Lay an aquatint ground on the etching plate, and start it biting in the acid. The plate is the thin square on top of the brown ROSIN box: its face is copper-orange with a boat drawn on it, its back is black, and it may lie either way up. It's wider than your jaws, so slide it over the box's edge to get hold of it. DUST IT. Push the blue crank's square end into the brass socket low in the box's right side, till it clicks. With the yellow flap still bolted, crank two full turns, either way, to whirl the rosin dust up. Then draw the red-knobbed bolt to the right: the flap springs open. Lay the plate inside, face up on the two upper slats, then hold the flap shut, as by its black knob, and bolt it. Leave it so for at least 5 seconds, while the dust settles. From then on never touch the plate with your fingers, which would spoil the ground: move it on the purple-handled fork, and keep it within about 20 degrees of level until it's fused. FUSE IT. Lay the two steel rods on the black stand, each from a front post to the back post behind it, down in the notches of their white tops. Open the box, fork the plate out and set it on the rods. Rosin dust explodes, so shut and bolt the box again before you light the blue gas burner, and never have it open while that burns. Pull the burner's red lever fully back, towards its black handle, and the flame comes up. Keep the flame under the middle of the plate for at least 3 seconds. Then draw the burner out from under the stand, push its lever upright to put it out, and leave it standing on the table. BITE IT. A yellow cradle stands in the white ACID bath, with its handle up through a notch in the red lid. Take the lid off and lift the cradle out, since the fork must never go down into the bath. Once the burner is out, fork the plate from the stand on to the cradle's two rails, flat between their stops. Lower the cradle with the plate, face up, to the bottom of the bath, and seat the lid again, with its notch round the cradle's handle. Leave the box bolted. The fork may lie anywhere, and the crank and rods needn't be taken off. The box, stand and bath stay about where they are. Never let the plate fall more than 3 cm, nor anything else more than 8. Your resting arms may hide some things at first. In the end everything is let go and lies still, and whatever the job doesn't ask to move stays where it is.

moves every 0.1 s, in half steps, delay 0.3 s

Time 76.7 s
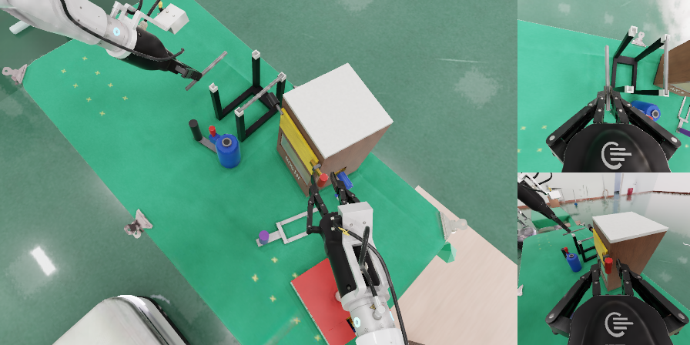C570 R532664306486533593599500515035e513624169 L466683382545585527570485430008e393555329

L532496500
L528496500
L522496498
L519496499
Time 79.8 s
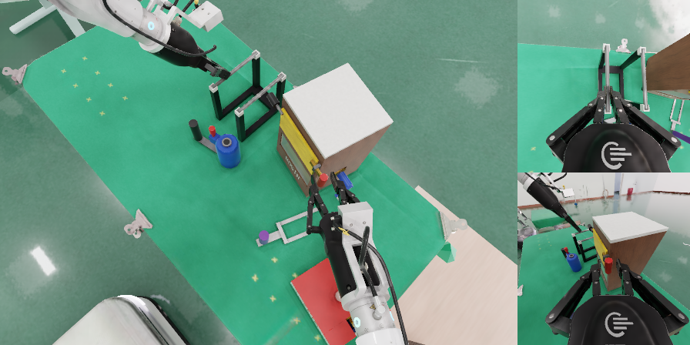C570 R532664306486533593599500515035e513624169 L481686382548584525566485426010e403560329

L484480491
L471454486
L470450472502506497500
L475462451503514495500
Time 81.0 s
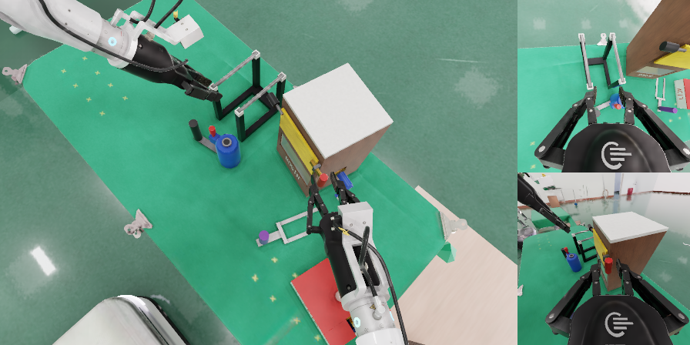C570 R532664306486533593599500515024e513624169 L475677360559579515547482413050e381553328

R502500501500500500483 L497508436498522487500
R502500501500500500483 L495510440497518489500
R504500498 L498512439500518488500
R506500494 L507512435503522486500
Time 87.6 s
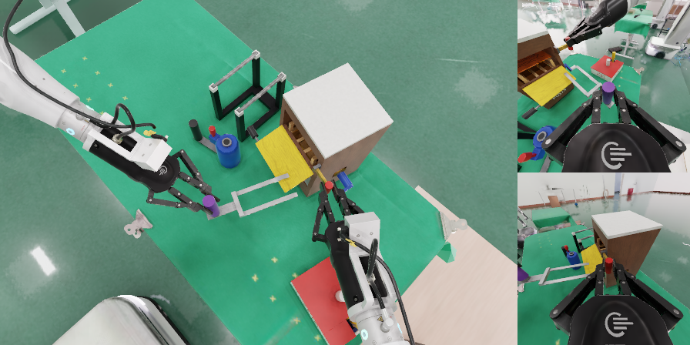C570 R534664302486533593599500515017e514624167 L478667294579547459456497410024e357584321

L508494534503494502490
L506496531
L504498525502496501490
L504496518
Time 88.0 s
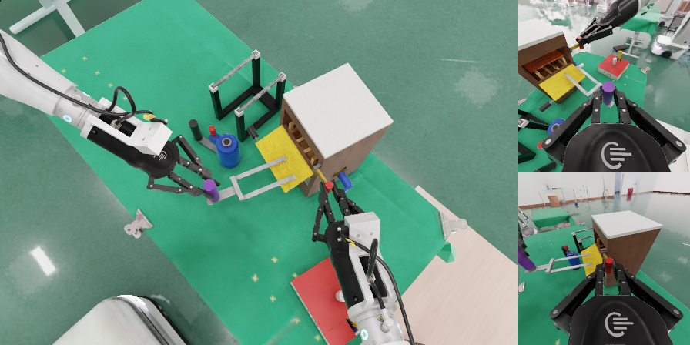C570 R534664302486533593599500515017e514624167 L480665300580548464459498409024e357582321

L506494515503498499490
L505496516503496499490
L505496516
L504494514502498501490
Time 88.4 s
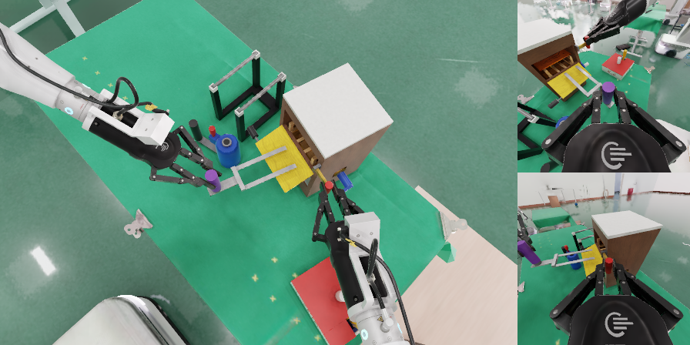C570 R534664302486533593599500515017e514624167 L480665304580549466461499408024e357582321

L504494509
L503494502
hold
hold
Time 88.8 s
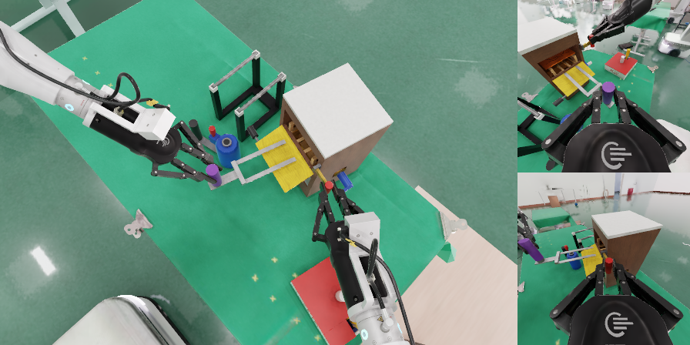C570 R534664302486533593599500515017e514624167 L481665307580550468463500407024e357581321

L502498501
L502498501
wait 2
L520498509500498500490
L539498517502496501490
L554498522503494502490
L560500520503494502490
L566500521
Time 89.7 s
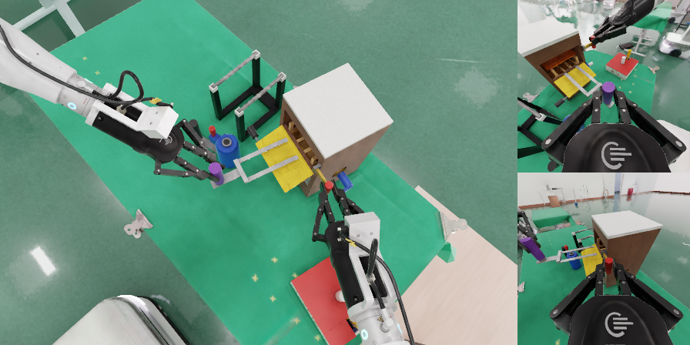C570 R534664302486533593599500515017e514624167 L484664309581551469464500407024e360581322

L569500525503498499490
L548500520
L546502519
L554504530
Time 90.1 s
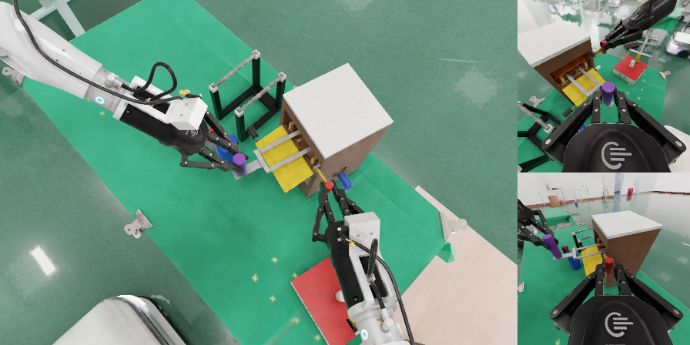C570 R534664302486533593599500515017e514624167 L497664314581552473468501405024e368583325

L546498521
L539498513
L540502518
L544500520
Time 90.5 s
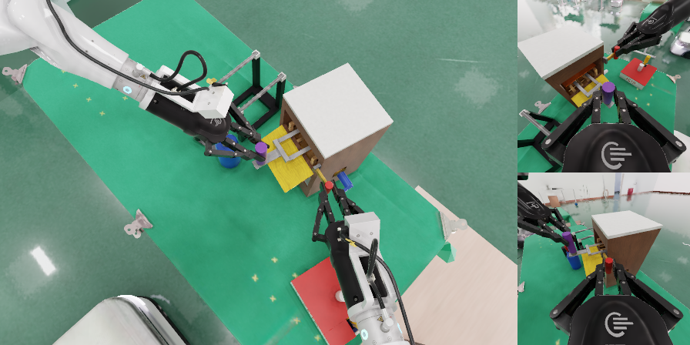C570 R534664302486533593599500515017e514624167 L506664319581552474468502405024e378584327

L538498514
L526488508
L516476504
L506476501
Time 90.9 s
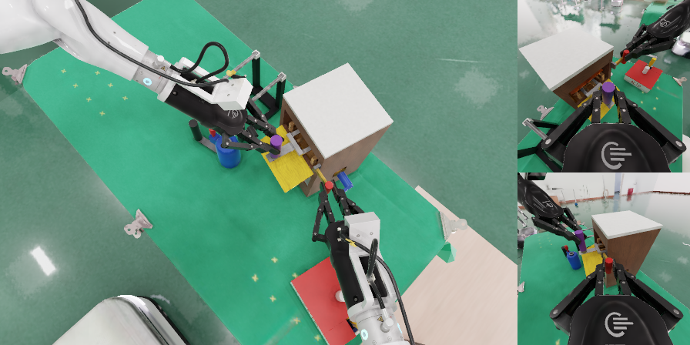C570 R534664302486533593599500515017e514624167 L513665323581552474468502405024e386585328

L501480498
L498482499
L499480502
L489486496
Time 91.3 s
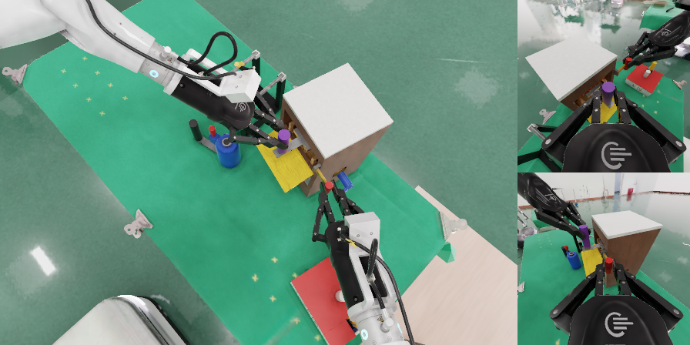C570 R534664302486533593599500515017e514624167 L515661323581552473468501405024e388583328

L478494490
L465500485
L455502482
L448504478
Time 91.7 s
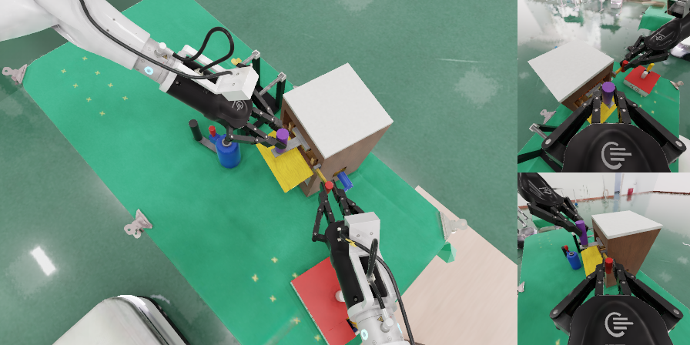C570 R534664302486533593599500515017e514624167 L513658321581552473467502406024e384581328

L450502479
L449502480
L447502479499502502490
L445502483
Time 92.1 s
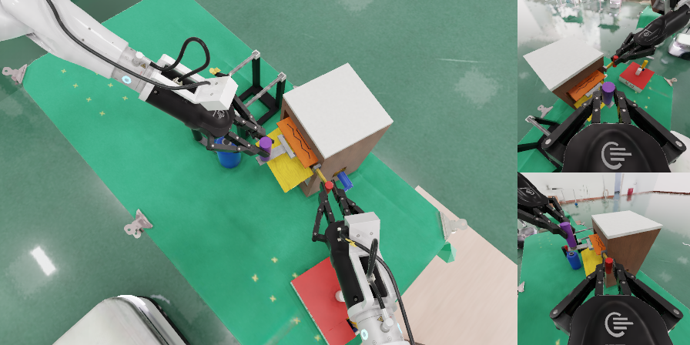C570 R534664302486533593599500515017e514624167 L504657316581552473467502406024e374580327

L448500482498504499490e456506484
L446498481497504498490e459510484
L447500484497506498490
L445500483
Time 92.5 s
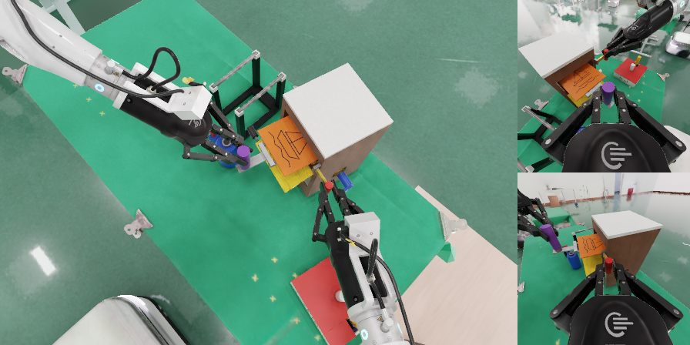C570 R534664302486533593599500515017e514624167 L493658312580552471465501406024e365578325

L447498484497504498490
L447504512498496499490
L450510540499486502490
L465510542499486502490
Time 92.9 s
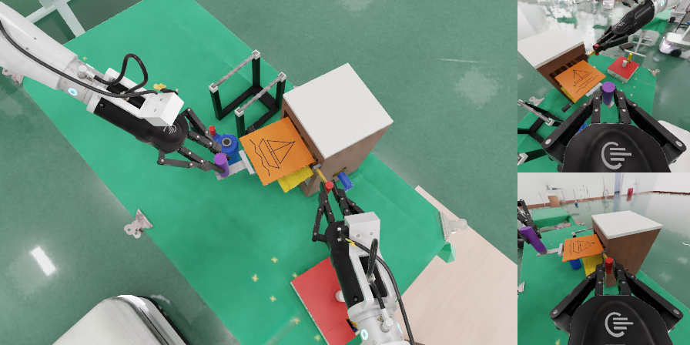C570 R534664302486533593599500515017e514624167 L482658308580550467461501408024e357578322

L466508540500488500490
L458510545500486500490
L466510540499486502490
L467510541499486502490
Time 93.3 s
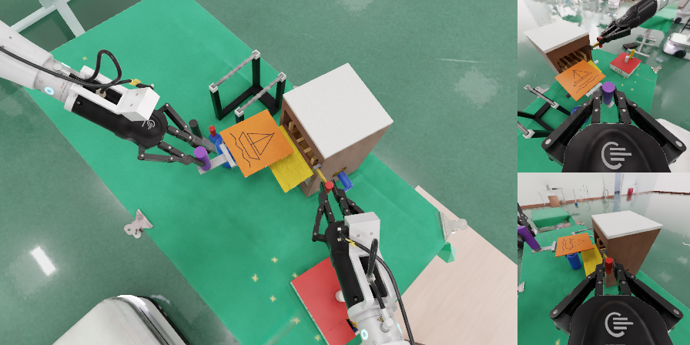C570 R534664302486533593599500515017e514624167 L474660315582550473468501405024e351577319

L464508551502486501490
L466510543502488501490
L481508546500488500490
L486510561498486499490
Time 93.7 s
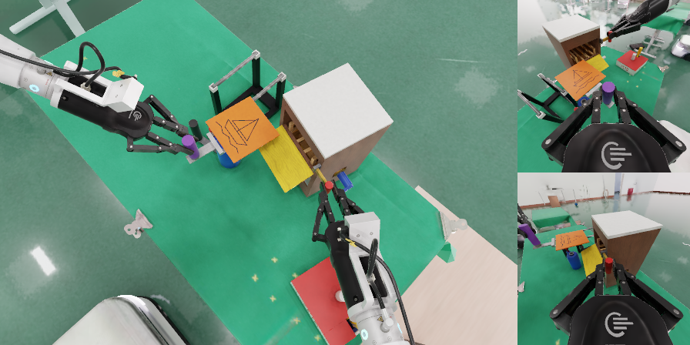C570 R534664302486533593599500515017e514624167 L466663324583552482478501402024e347575316

L491508552500490500490
L509504544500494500490
L525502553501494498490
L521500549
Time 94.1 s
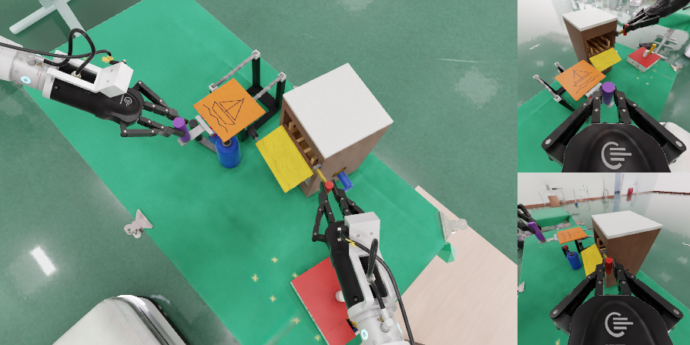C570 R534664302486533593599500515017e514624167 L462665335584552489486501401024e347576316

L524500539500498500490
L530500540500498500490
L531500543
L519500520
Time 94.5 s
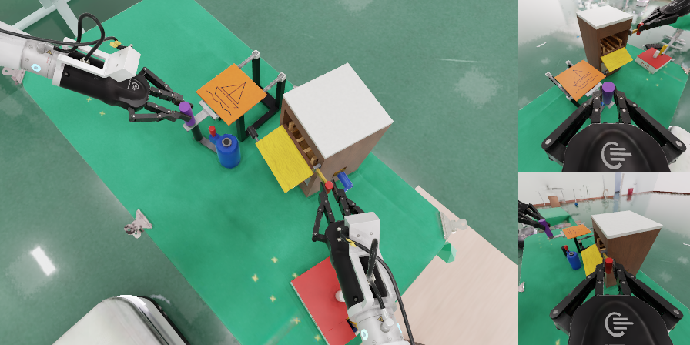C570 R534664302486533593599500515017e514624167 L465666344585553492490501401024e351579318

L517500514
L515500518498498499490
L516500521
L514500515
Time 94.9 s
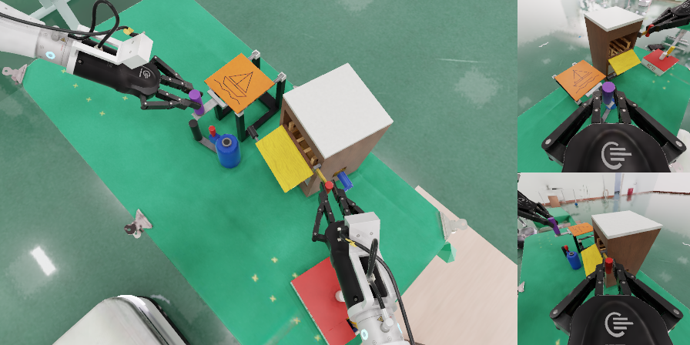C570 R534664302486533593599500515017e514624167 L470666350585552493491502400024e357582321

L514498512
L510500510
L510500510
L510500510
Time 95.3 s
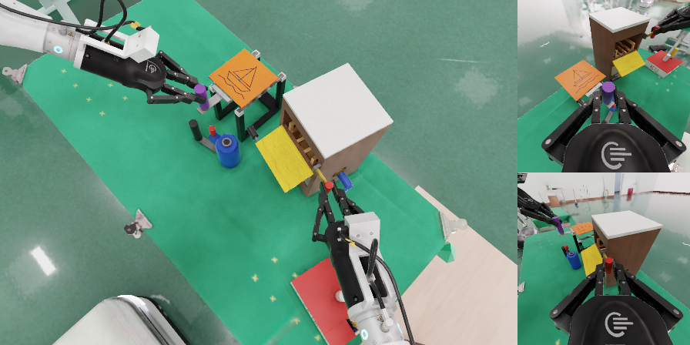C570 R534664302486533593599500515017e514624167 L472666354585552494492502400024e361583322

L509500508
L505500503e499506497
Le493504496
hold
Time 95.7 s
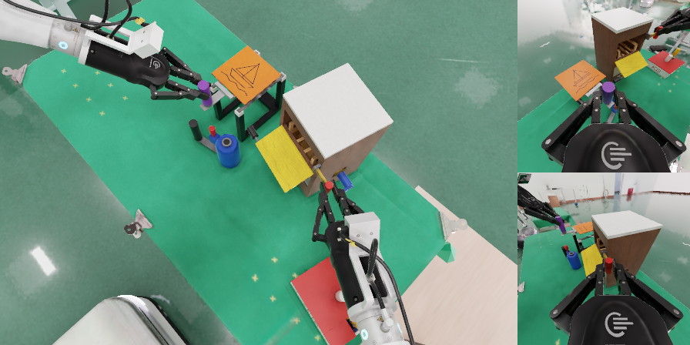C570 R534664302486533593599500515017e514624167 L474666357585552494492502400024e363584323

hold
hold
hold
hold
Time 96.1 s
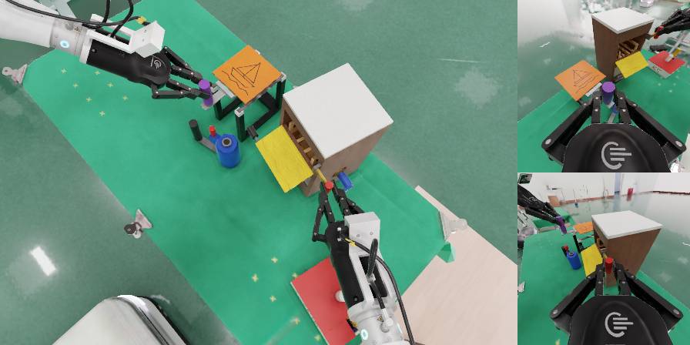C570 R534664302486533593599500515017e514624167 L474666357585552494492501400024e364586323

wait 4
L499514502502498501490
L499528502
L497534501501500498490
L499530502
L502524497
L502518497
L497510494495500504490
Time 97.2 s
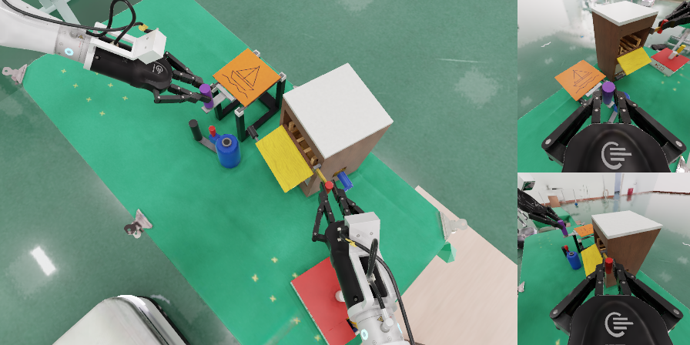C570 R534664302486533593599500515017e514624167 L473672357585552495492503400024e366589323

L490508490490500510490
L479502481495500509490
L468500475
L450502463
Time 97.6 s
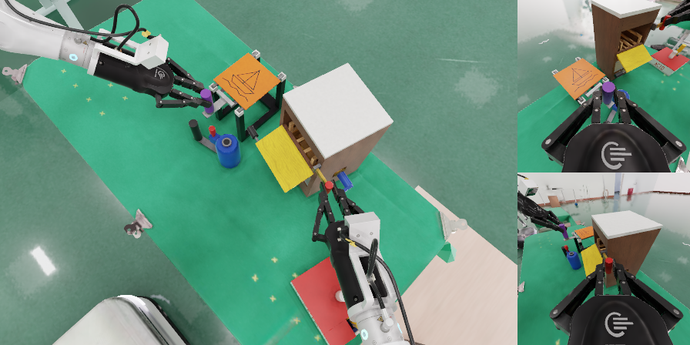C570 R534664302486533593599500515017e514624167 L473675356584554493493498400024e365590322

L443498459
L464498475
L463498477
L454494463
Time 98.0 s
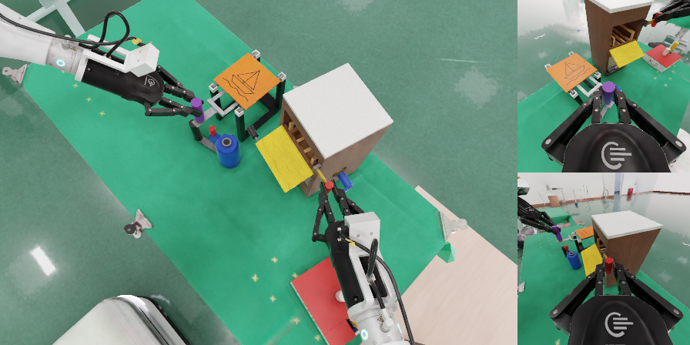C570 R534664302486533593599500515017e514624167 L466674348583555492492498400024e357585320

L461502471
L462500474
L457494462
L461502471
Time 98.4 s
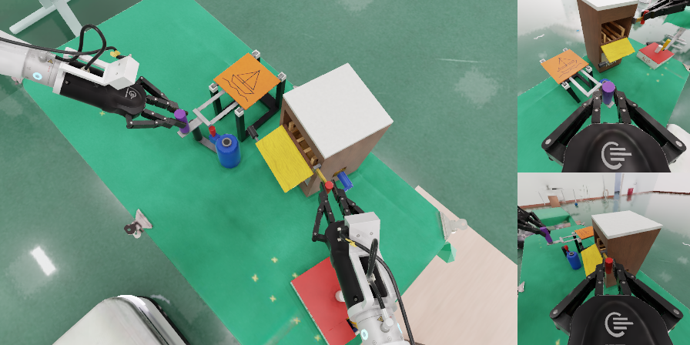C570 R534664302486533593599500515017e514624167 L458674342583555492493497400024e349580316

L462500474
L455494461
L464500470
L482476471497500501490
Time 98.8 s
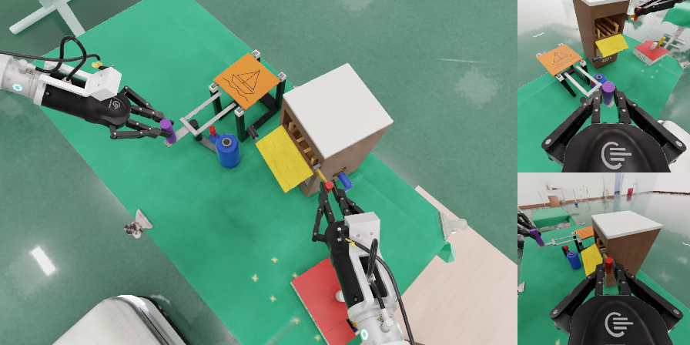C570 R534664302486533593599500515017e514624167 L452672336583555493492499400024e343575313

L491448458500504500490
L505468443499510497490
L518498439500514496490
L528512431499518493490
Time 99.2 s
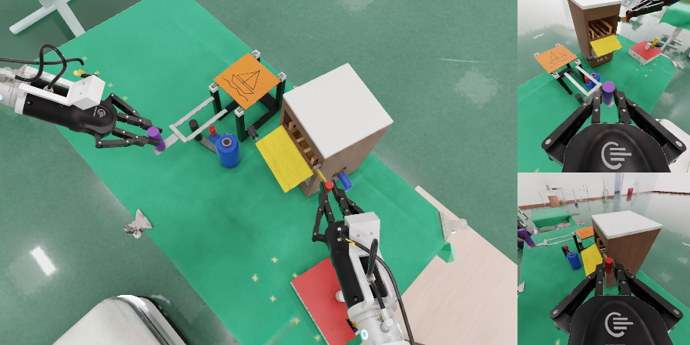C570 R534664302486533593599500515017e514624167 L447667327583554491491497400024e340570311

L525530436498514495490
L521546443499510497490
L519554446499508497490
L514534462
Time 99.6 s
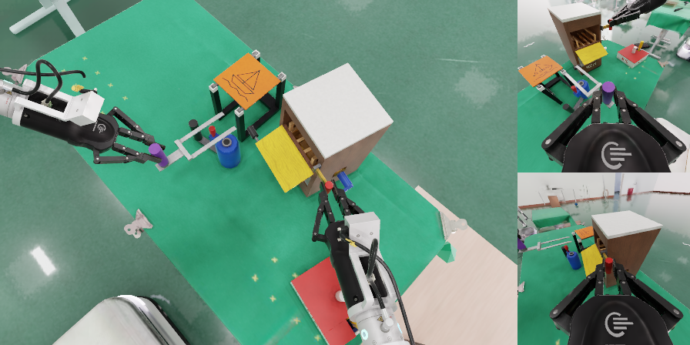C570 R534664302486533593599500515017e514624167 L452668316585551483481499402024e340571311

L512540467500502500490
L515552465
L520558449500504500490
L515538465
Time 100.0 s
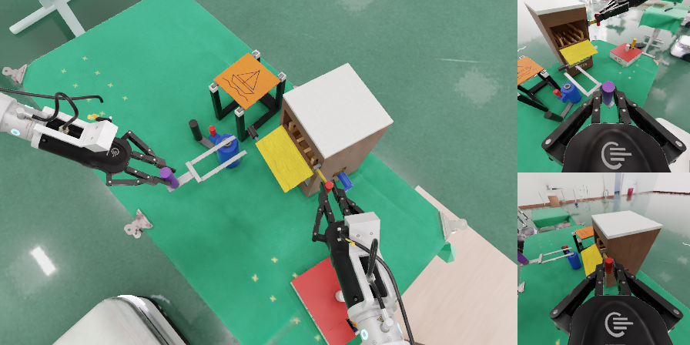C570 R534664302486533593599500515017e514624167 L455676309585550481477501403024e343579312

L512542475
L512558479502498504490
L512570467e505556480
L509542475e501540482
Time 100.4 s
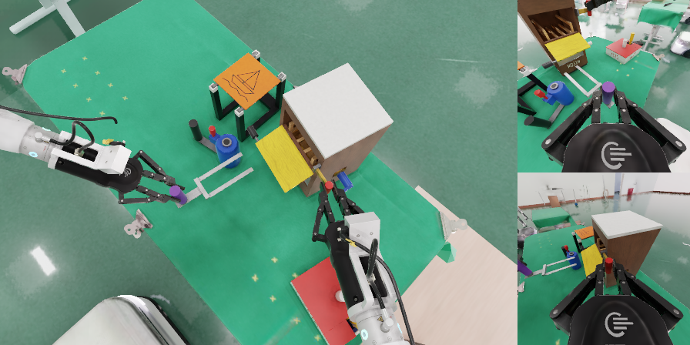C570 R534664302486533593599500515017e514624167 L459686302585549480476502403024e345587312

L503548486
L500558496
L499560490
L501540487
